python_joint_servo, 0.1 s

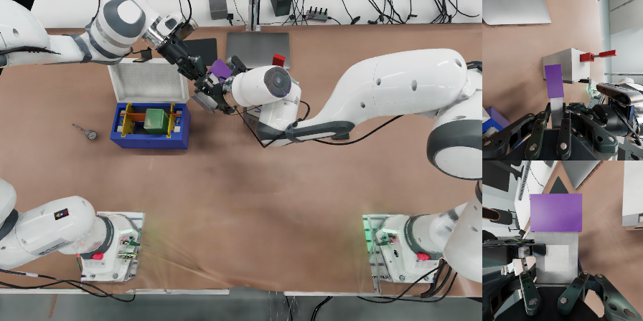R joints 42 33 13 -101 -33 178 111, 440 168 227, 33 61 -72, -34 -63 -70, 79. L joints 25 24 -50 -110 -31 119 21, 487 164 253, -33 -62 -71, -32 -63 71, 25. Camera -16 32 933, 31 2 -95, 0 -100 -2
right.servo_j([0.728, 0.580, 0.234, -1.763, -0.571, 3.105, 1.933])
right.gripper.move(0.079)
left.servo_j([0.444, 0.424, -0.878, -1.917, -0.546, 2.070, 0.369])
left.gripper.move(0.025)

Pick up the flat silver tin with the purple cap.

right.servo_j([0.752, 0.577, 0.206, -1.764, -0.569, 3.120, 1.950])
right.gripper.move(0.085)
left.servo_j([0.444, 0.428, -0.877, -1.916, -0.543, 2.069, 0.373])
left.gripper.move(0.000)
